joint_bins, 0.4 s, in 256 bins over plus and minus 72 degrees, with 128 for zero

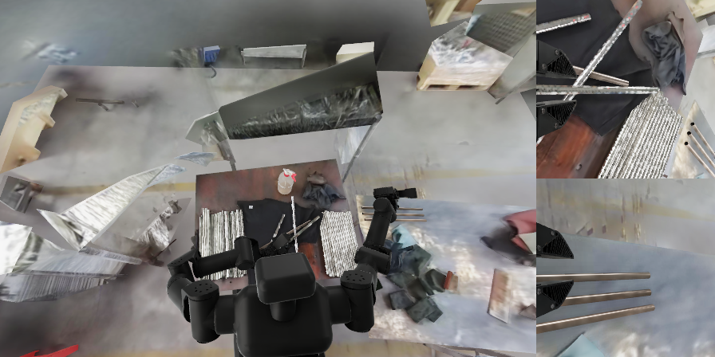R joints -28 -29 -19 -56 -68 15 -69, 437 -699 81, 3 -62 -79, -99 9 -11, 26. L joints -30 38 -76 -128 57 45 35, 280 -89 94, 42 -60 -68, -82 -57 0, 27. Camera 61 35 1336, 42 -2 -91, -6 -100 0

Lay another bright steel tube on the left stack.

128 128 128 128 128 128 128 64 129 127 126 132 124 125 126 64
